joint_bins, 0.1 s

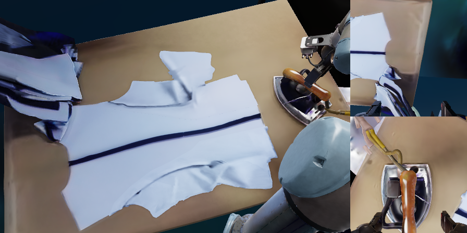R joints 46 -75 99 -112 -90 -68, 495 -603 154, -1 1 -100, -42 91 2, 88. L joints 73 -126 111 -103 -81 -16, 376 374 426, 49 1 -87, -4 100 -1, 88. Camera 155 -39 955, 38 -11 -92, -28 -96 0

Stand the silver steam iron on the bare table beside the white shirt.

128 128 128 128 128 128 255 128 128 128 128 128 128 255
